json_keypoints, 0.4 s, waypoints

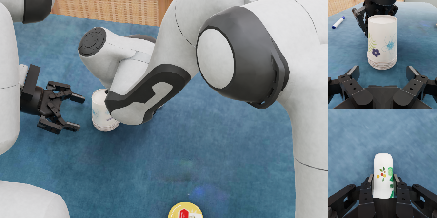R 486 138 27, 28 -24 -93, -64 -77 0, 33. L 421 303 32, 18 -87 -45, -98 -20 1, 85. Camera -166 -49 892, 60 13 -79, 21 -98 0
{"right": {"points": [452.1, 166.6, 138.2, 503.4, 158.3, 26.8, 469.1, 117.4, 26.8]}, "left": {"points": [400.0, 407.5, 86.5, 369.6, 292.1, 32.4, 472.5, 313.1, 31.8]}}

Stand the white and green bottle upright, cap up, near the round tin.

{"right": {"points": [453.4, 167.9, 148.9, 493.8, 145.6, 37.7, 480.6, 130.1, 37.8]}, "left": {"points": [400.0, 407.6, 86.6, 369.6, 292.3, 32.5, 472.5, 313.3, 31.8]}}
